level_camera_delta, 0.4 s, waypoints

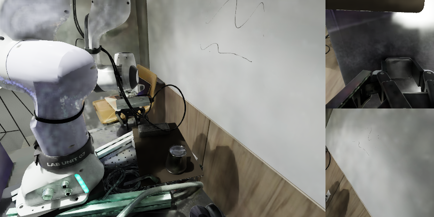R -149 486 675, 2 100 -8, -96 0 -30, 41. Camera 499, 0 49 87, 100 0 0

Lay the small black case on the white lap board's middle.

R501473499500500500460
